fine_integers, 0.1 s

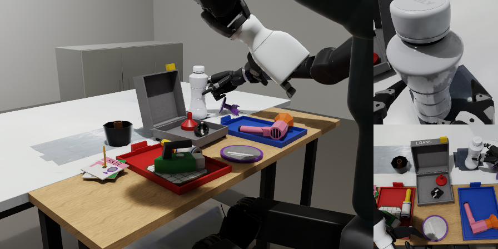R 664 -165 93, 36 81 -46, 91 -41 -1, 76, tips 22 50 203, 19 142 200, 3 69 135, -20 76 137, -43 84 138. L 229 60 198, 24 -63 -74, -95 1 -32, 58, tips 5 76 186, 9 153 181, 20 97 133, 42 104 129, 65 111 125. Camera -164 746 349, 67 -68 -29, -72 -70 0
66439,-16540,9282,-19178,-12347,-11574,7640,2193,4956,20348,1934,14239,19975,334,6863,13461,-2024,7619,13656,-4318,8405,13778,22923,5961,19825,17916,-20414,9878,5779,470,7595,18635,886,15335,18120,1959,9686,13263,4191,10390,12907,6470,11063,12520

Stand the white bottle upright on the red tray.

66644,-16301,9428,-19174,-12463,-11645,8262,2191,4976,20350,1931,14221,19981,334,6863,13461,-2024,7619,13656,-4316,8407,13769,22950,5969,19819,17951,-20408,9879,6221,479,7655,18631,891,15282,18126,1959,9686,13263,4191,10390,12906,6468,11061,12514
